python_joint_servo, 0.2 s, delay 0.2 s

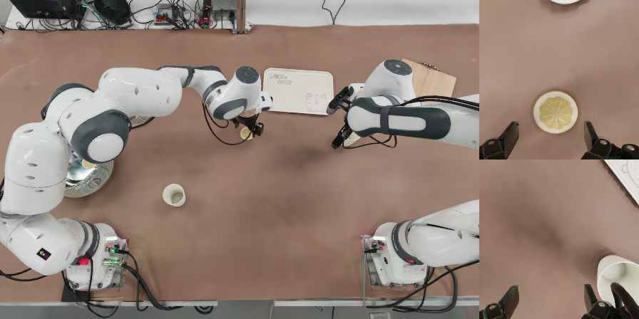R joints 20 -11 3 -154 15 139 -36, 345 -345 142, -12 11 -99, 75 -64 -16, 74. L joints -35 45 -19 -91 17 133 -29, 434 -10 35, -1 0 -100, -51 -86 1, 74. Camera -83 8 1068, 36 1 -93, 0 -100 -1
right.servo_j([0.354, -0.199, 0.056, -2.685, 0.255, 2.419, -0.622])
right.gripper.move(0.074)
left.servo_j([-0.617, 0.784, -0.334, -1.591, 0.298, 2.327, -0.511])
left.gripper.move(0.074)

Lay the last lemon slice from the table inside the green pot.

left.servo_j([-0.639, 0.846, -0.317, -1.538, 0.317, 2.344, -0.524])
